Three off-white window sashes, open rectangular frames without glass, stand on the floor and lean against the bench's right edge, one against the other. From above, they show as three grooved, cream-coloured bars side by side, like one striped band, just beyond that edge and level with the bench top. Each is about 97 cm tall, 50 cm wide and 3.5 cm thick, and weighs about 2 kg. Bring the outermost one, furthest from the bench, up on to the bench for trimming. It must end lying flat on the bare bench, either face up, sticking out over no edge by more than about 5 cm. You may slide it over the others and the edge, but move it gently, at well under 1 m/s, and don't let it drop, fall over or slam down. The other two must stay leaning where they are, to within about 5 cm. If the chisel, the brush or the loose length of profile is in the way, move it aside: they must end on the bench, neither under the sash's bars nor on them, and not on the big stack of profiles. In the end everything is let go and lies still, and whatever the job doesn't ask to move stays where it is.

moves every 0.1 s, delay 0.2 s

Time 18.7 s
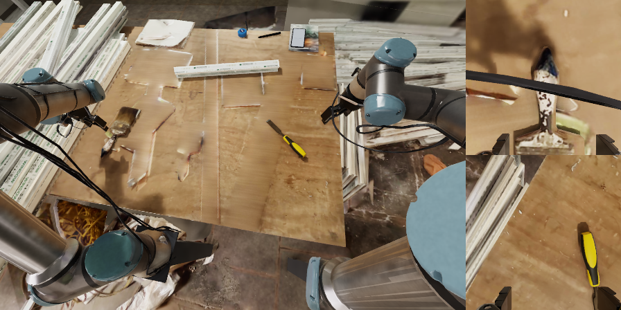C565 R586667360494599511408498461088 L329689379500600500405500531087

R436587495494486495500
R441580492494488495500
R452565491495490496500
R467545493496493497500
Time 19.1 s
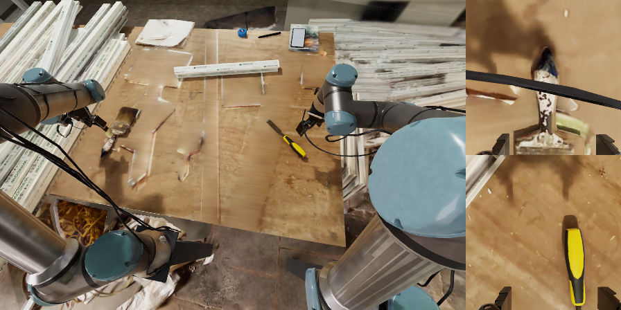C565 R569689362497600504413499450088 L329689379500600500405500531087

R481526496498496498500
R490514498
R495507499
R498503500
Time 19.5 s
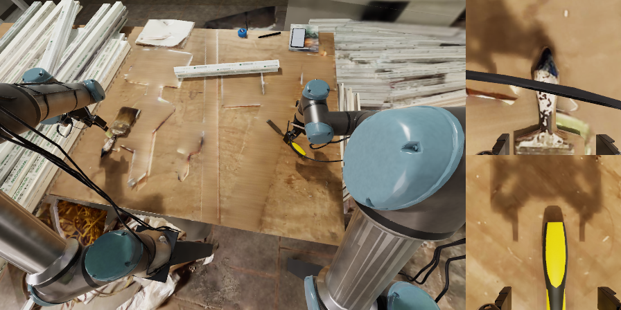C565 R560701360500600500417500444088 L329689379500600500405500531087

R499502500
hold
hold
hold
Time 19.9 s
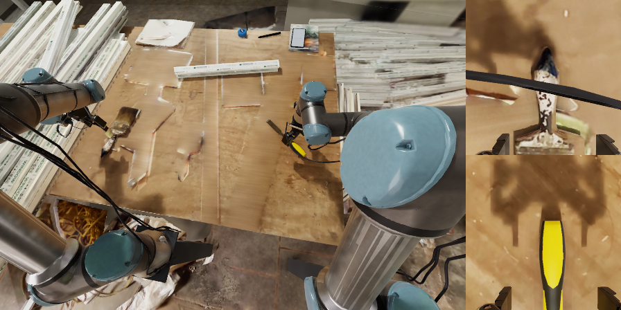C565 R559703360500600500417500444088 L329689379500600500405500531087

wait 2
R500503500500500501482
R500507500500500501482
R500510500500500501482
R500512499
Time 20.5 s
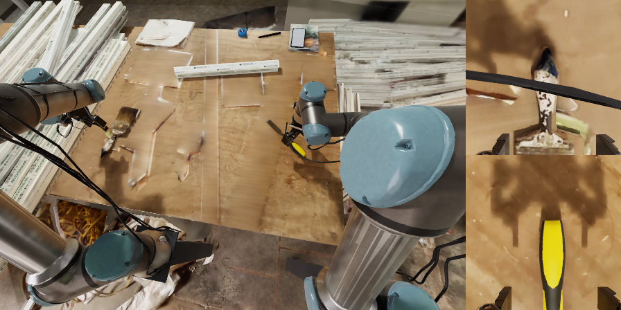C565 R559703360500600500417500444088 L329689379500600500405500531087

R500513499500500500491
R500512499
R500511499
R500510498
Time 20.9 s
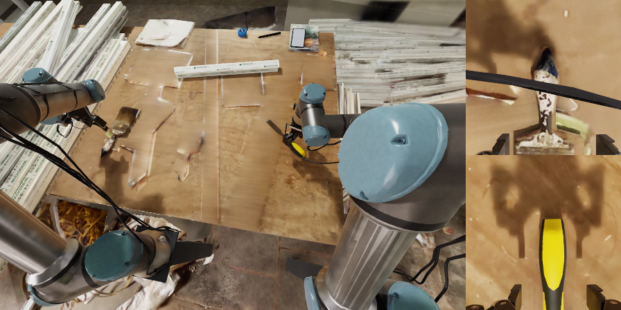C565 R559705360499600500417500444069 L329689379500600500405500531087

R500510498
R500509498
R500508499
R500507499
